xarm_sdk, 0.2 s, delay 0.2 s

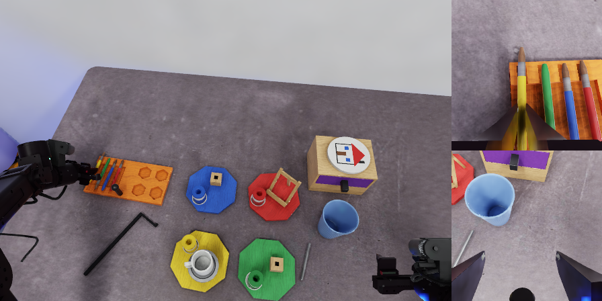R 294 -314 200, 57 8 -82, 14 -99 0, 69. L 487 438 20, 57 -22 -79, -14 -98 17, 7. Camera 152 -4 782, 51 7 -86, 12 -99 -1
right.set_servo_cartesian([294.2, -313.7, 199.7, -179.9, -35.3, 8.0])
right.set_gripper_position(651)
left.set_servo_cartesian([486.6, 438.1, 19.9, 168.0, -35.7, -1.3])
left.set_gripper_position(69)

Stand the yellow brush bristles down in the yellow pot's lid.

right.set_servo_cartesian([294.0, -313.6, 199.7, -180.0, -35.2, 8.1])
right.set_gripper_position(658)
left.set_servo_cartesian([475.2, 419.6, 55.1, 162.3, -31.8, 3.1])
left.set_gripper_position(0)
